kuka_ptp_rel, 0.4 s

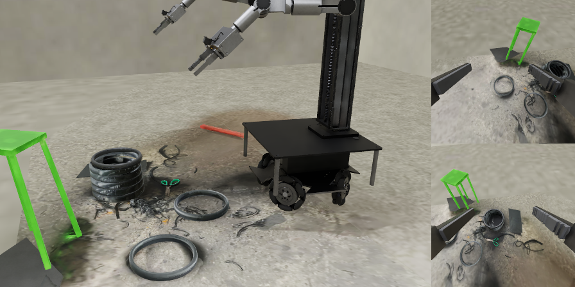R joints 113 -78 -85 -77 17 53 -9, 660 -397 793, 75 0 -66, 0 -100 0, 92. L joints -80 -88 104 -100 17 44 -22, 602 398 736, 74 2 -67, 1 -100 -2, 92. Torso joints 621. Base. Camera 821 1718 967, -20 -92 -34, -98 21 0

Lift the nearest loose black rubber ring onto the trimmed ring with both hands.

SET_base({forward 18.4, left 7.9, turn_left -0.44})
